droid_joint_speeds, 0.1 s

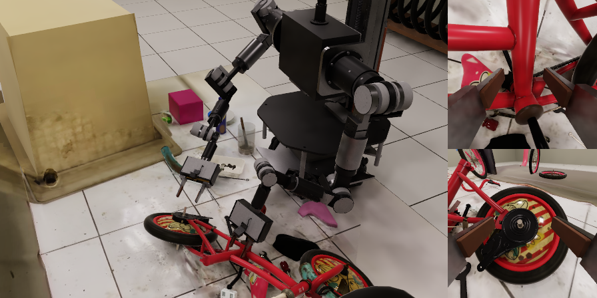R joints 148 -107 -158 -39 30 19 19, 612 176 189, 63 66 -41, 72 -69 0, 74. L joints -95 -91 105 -114 10 97 -37, 518 475 160, 40 8 -91, 41 -91 9, 52. Camera 952 1539 1373, -28 -78 -56, -94 34 0

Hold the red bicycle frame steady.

[0.00, 0.00, 0.00, 0.00, 0.00, 0.00, 0.00, 0.00, 0.01, -0.05, -0.05, 0.07, 0.02, -0.10, 0.06, 0.37]
